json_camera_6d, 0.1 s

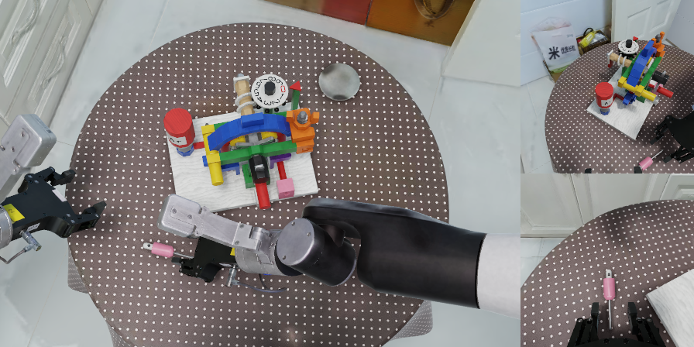R -105 107 1043, -68 4 73, 27 -91 31, 35. L -233 27 928, 48 -22 85, 71 67 -23, 53. Camera 1075, 0 -32 -95
{"right": {"position": [-0.105, 0.107, 1.043], "rotation": [-0.680, -0.407, -0.609, 0.272, -0.912, 0.307], "gripper": 0.035}, "left": {"position": [-0.233, 0.027, 0.928], "rotation": [0.518, -0.710, -0.477, 0.709, 0.669, -0.226], "gripper": 0.053}}

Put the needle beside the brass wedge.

{"right": {"position": [-0.120, 0.112, 1.057], "rotation": [-0.682, -0.403, -0.611, 0.263, -0.914, 0.309], "gripper": 0.034}, "left": {"position": [-0.233, 0.027, 0.928], "rotation": [0.519, -0.710, -0.476, 0.709, 0.669, -0.225], "gripper": 0.054}}
